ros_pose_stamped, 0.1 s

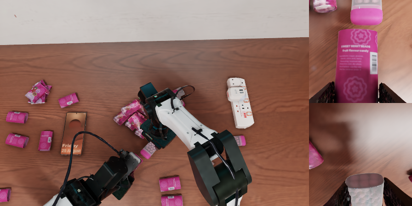R 294 -54 66, -20 14 -97, -70 -71 4, 35. L 202 42 75, 41 -36 -83, -68 -74 -1, 42. Camera 53 -43 920, 42 -2 -91, -3 -100 0
right_pose: {position: {x: 0.2938, y: -0.0542, z: 0.0663}, orientation: {x: -0.918, y: 0.377, z: 0.120, w: 0.028}}
right_gripper: {position: 0.0346}
left_pose: {position: {x: 0.2024, y: 0.0418, z: 0.0753}, orientation: {x: 0.892, y: -0.349, z: 0.270, w: 0.098}}
left_gripper: {position: 0.0418}

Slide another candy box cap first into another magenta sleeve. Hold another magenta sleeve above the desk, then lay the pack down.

right_pose: {position: {x: 0.2936, y: -0.0511, z: 0.0738}, orientation: {x: -0.919, y: 0.376, z: 0.114, w: 0.037}}
right_gripper: {position: 0.0302}
left_pose: {position: {x: 0.1972, y: 0.0412, z: 0.0736}, orientation: {x: 0.888, y: -0.360, z: 0.266, w: 0.108}}
left_gripper: {position: 0.0364}
